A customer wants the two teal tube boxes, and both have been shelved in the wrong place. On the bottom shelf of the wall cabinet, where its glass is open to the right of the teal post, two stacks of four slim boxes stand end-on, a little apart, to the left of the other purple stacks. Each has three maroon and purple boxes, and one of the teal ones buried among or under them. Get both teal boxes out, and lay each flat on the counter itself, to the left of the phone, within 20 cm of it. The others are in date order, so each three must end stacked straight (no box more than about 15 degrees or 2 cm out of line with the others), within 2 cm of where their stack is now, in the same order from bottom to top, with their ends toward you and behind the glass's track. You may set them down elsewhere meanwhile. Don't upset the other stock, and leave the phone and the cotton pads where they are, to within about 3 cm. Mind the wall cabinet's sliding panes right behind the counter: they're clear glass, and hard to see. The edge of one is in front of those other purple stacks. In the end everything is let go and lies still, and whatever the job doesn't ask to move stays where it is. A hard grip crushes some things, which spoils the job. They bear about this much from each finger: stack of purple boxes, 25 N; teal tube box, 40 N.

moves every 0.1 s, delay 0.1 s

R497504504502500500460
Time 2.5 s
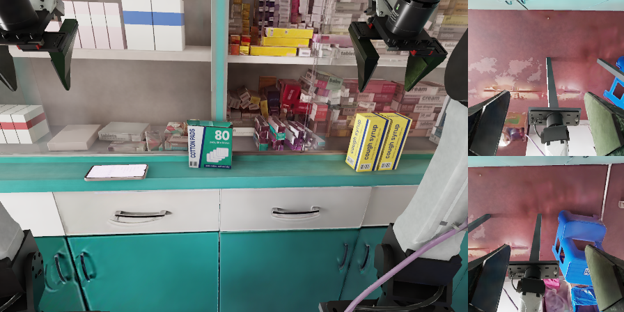C526 R572528386499588548600498507079 L414530377498589545600498508087

R494508508504500500460
R488515516509500500469
R481516523515499500492
R478515529519500501500
R479513535523501501500
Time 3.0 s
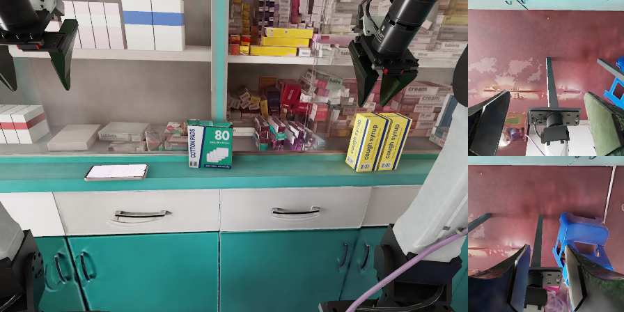C526 R567538388496587549599498511040 L414530377498589545600498508087

R480512540524502502500
R480511541525503502500
R479508543525503502500
R479507543526503502500
R479505544526502503500
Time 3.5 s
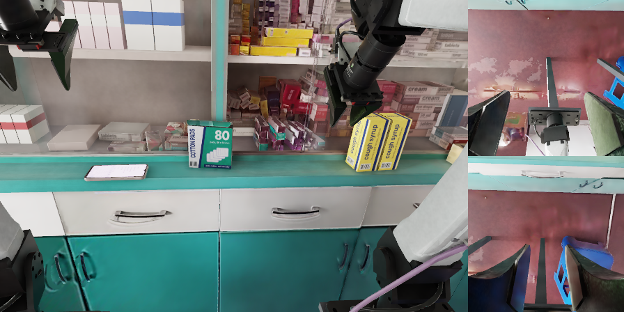C526 R558552398495577564599497512040 L414530377498589545600498508087

R479505543527502503500
R479502544527502504500
R477501544528502504500
R477499544528502505500
R476502545527502505500
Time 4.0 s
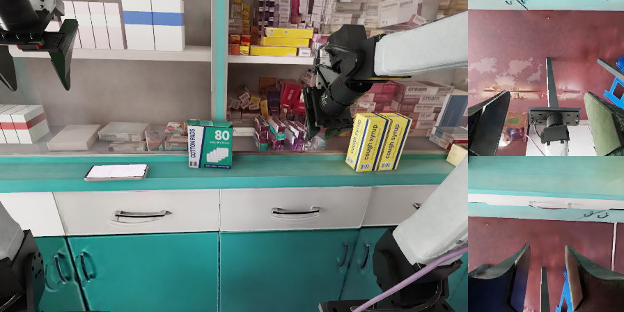C526 R550564409492562578599496513040 L414530377498589545600498508087

R476505545525502505500
R476505544525502506500
R476503543526502506500
R476500542527501507500
R476499542527501507500
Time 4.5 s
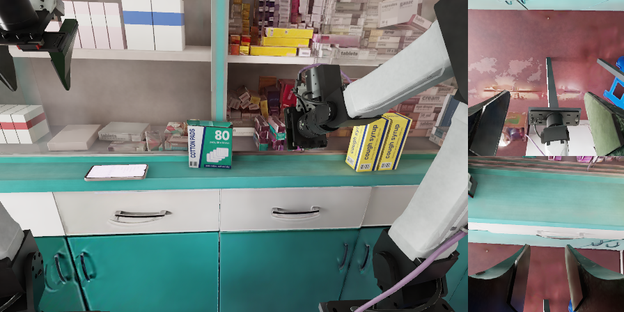C526 R541577421490547588599496514040 L414530377498589545600498508087

R476497542527501507500
R477496543527501507500
R478494543526501507500
R482492543525501507500
R484486542523501507500
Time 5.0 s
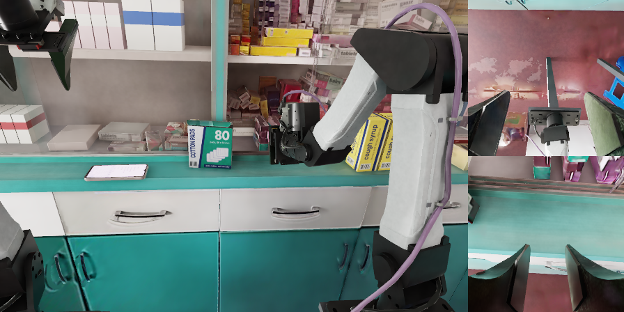C526 R534591432488532594599497514040 L414530377498589545600498508087

R486475539522501506500
R488470536521501506500
R491474531518501504500
R492481527514500503500
R494484523511500502500
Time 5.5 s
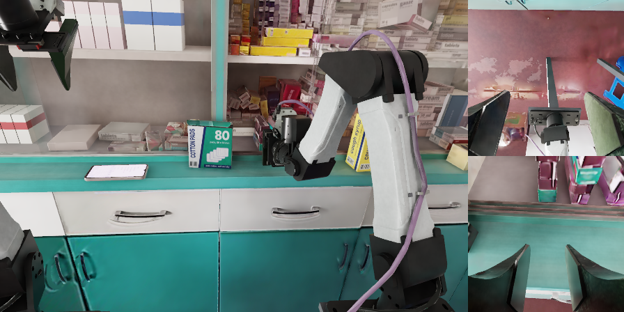C526 R531592443487518597599499514040 L414530377498589545600498508087

R495484520510501502500
R496484517510500502500
R497486516509500502500
R498488516508500501500
R496487516508500501500
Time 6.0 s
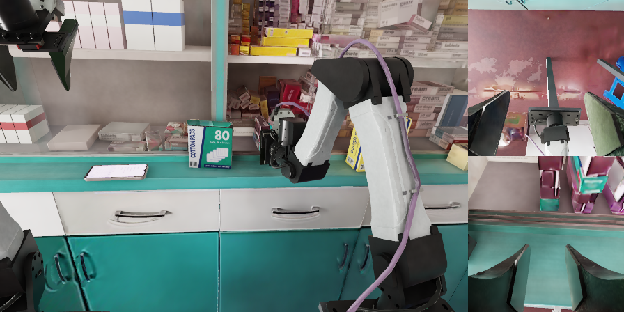C526 R530592446486515598599499514040 L414530377498589545600498508087

R496486515508500501500
R497486513508500501500
R498486511507500501500
R498486510507500501500
R498485510507500501500
